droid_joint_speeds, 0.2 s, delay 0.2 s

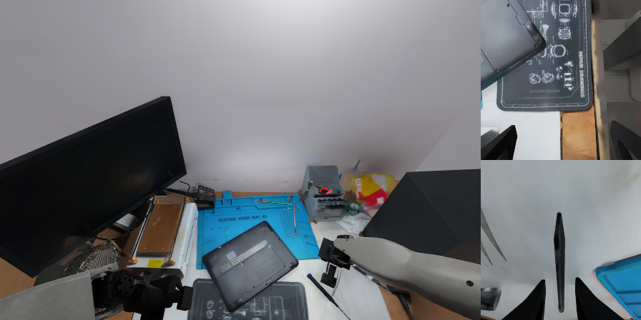R joints -44 -50 89 86 58 2 52, 521 -282 17, 30 -15 -94, 44 90 0, 26. L joints 33 76 -79 -120 18 21 34, 310 207 167, 0 -50 -87, -100 1 0, 81. Torso joints -177. Base. Camera 157 61 875, 71 -1 -71, 0 -100 2

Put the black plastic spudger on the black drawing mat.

[0.00, 0.00, 0.00, 0.00, 0.00, -0.01, -0.02, 0.82, 0.00, 0.00, 0.00, 0.00, 0.00, 0.00, 0.00, 0.09, 0.000, 0.000, 0.000, 0.00]
